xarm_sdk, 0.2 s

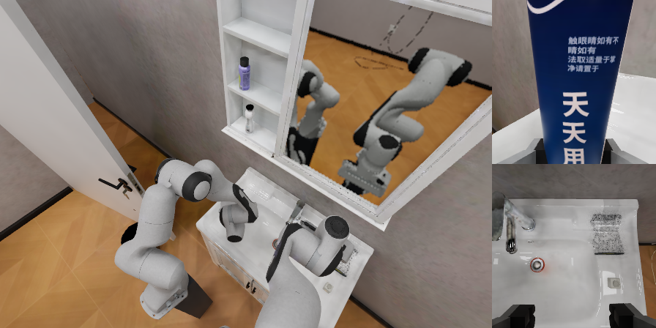R 466 -215 292, 18 0 -98, 0 -100 0, 54. L 525 257 12, 76 55 -34, 58 -81 0, 28. Camera 49 -179 1224, 46 38 -81, 63 -77 0
right.set_servo_cartesian([465.6, -215.4, 292.3, -179.8, -10.4, -0.2])
right.set_gripper_position(589)
left.set_servo_cartesian([525.4, 257.3, 11.9, 179.4, -69.9, 36.2])
left.set_gripper_position(308)

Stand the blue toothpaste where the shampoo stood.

right.set_servo_cartesian([465.6, -215.4, 292.5, -179.9, -10.3, -0.2])
right.set_gripper_position(597)
left.set_servo_cartesian([525.8, 258.4, 11.8, 179.7, -70.0, 36.0])
left.set_gripper_position(649)
